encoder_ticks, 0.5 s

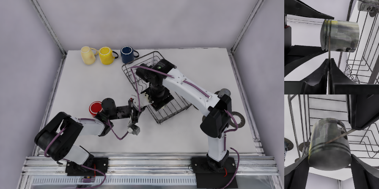R joints 47 112 113 -90 1 -80, 270 -61 193, 3 2 -100, 79 61 3, 59. L joints -35 86 21 64 48 83, 249 7 186, 13 -99 -1, -14 -1 -99, 2. Camera -156 7 954, 51 3 -86, 0 -100 -3
2587,3317,3332,1027,2060,1143,59,1653,3027,2290,2774,2590,2993,2

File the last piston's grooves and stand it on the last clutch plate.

2593,3317,3327,1006,2063,998,18,1675,3028,2289,2771,2578,2991,0
